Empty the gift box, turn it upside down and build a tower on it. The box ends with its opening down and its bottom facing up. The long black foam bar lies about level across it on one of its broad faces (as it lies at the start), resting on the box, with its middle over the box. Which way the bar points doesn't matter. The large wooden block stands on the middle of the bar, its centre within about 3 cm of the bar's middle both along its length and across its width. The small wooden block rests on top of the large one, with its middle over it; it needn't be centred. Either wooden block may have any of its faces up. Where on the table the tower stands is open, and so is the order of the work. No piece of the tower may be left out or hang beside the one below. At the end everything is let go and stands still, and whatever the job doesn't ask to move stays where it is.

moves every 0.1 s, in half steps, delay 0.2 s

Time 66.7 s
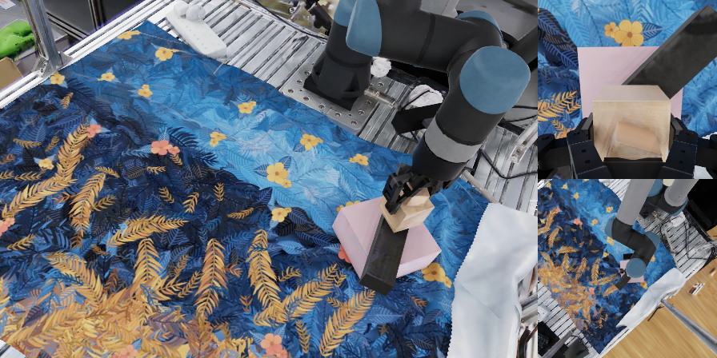C553 R580657359500600500593500537057

R500510500
R501506503501498498528
R501504503501498498528
R501502503500498500528
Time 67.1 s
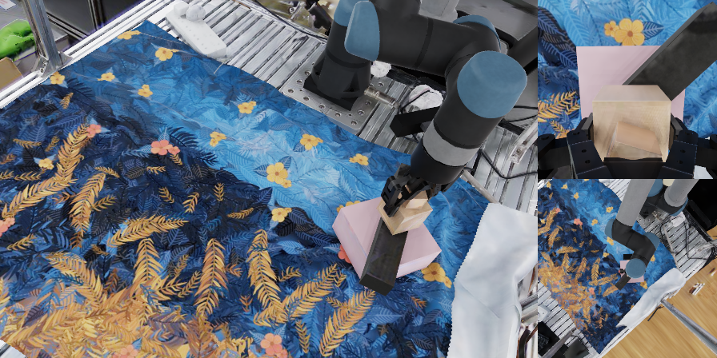C553 R580659359500600500593500537057

R500502500500500500522
R500490500500500500510
R502478501
R501466503
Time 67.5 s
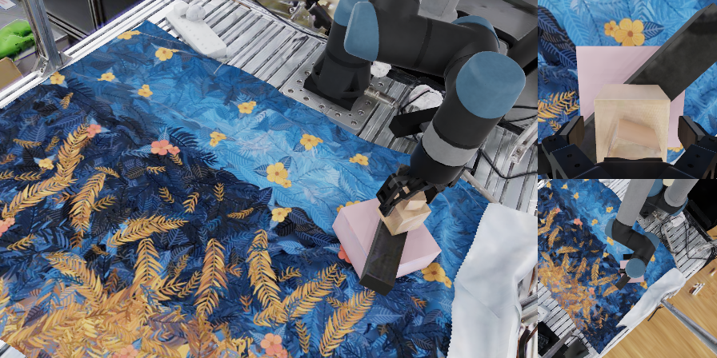C553 R580659359500600500593500537084

R500464500
R500464500
R501464498
R500464500
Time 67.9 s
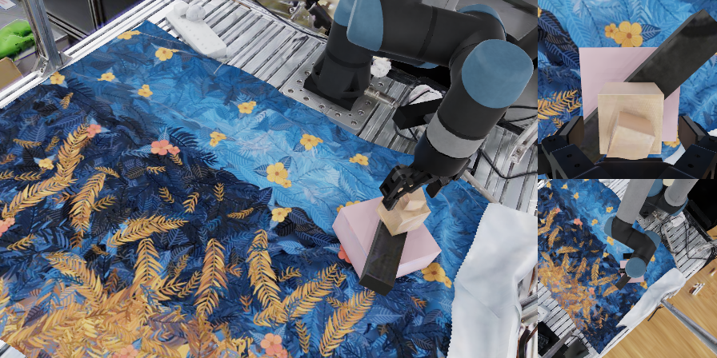C553 R580654360500600500593500537085

R501464498
R501474498
R501474498
R500472500
